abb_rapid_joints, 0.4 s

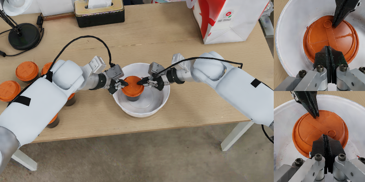R joints 25 53 -67 68 65 -21 -39, 654 -19 108, 26 73 -63, 94 -33 1, 0. L joints -46 -61 99 -68 -86 17 38, 654 30 109, 23 -61 -75, -94 -35 -1, 0. Camera 175 54 1004, 44 -6 -89, -13 -99 0
T_ROB_R: MoveAbsJ [25.2,52.8,-66.6,68.4,64.7,-20.6,-39.3], vmax, fine, tool0;
T_ROB_R: g_MoveTo 0.0;
T_ROB_L: MoveAbsJ [-46.1,-61.3,98.5,-68.3,-85.7,17.2,38.1], vmax, fine, tool0;
T_ROB_L: g_MoveTo 0.0;

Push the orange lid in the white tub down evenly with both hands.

T_ROB_R: MoveAbsJ [28.6,49.9,-66.2,70.8,65.1,-23.7,-41.9], vmax, fine, tool0;
T_ROB_R: g_MoveTo 50.3;
T_ROB_L: MoveAbsJ [-50.5,-58.7,99.0,-70.6,-85.1,19.9,40.9], vmax, fine, tool0;
T_ROB_L: g_MoveTo 50.7;
